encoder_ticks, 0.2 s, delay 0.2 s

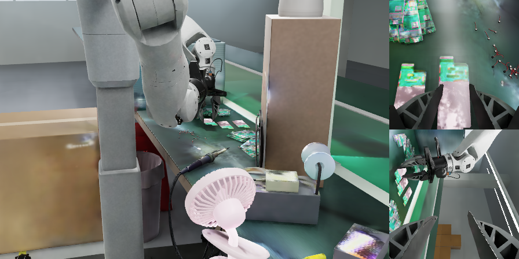R joints -70 -18 -4 -113 -57 10 -46, 227 -44 211, 50 87 -1, 1 1 100, 47. L joints 39 -28 7 -91 -25 6 -38, 301 190 28, -2 -49 -87, -100 -3 4, 38. Camera -35 -1157 450, 20 93 -31, 98 -21 0
1253,1842,2007,760,1395,2161,1527,47,2496,1734,2133,1017,1760,2119,1617,38

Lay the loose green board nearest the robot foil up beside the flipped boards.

1252,1856,2005,752,1393,2157,1521,47,2499,1734,2137,1018,1776,2114,1625,27
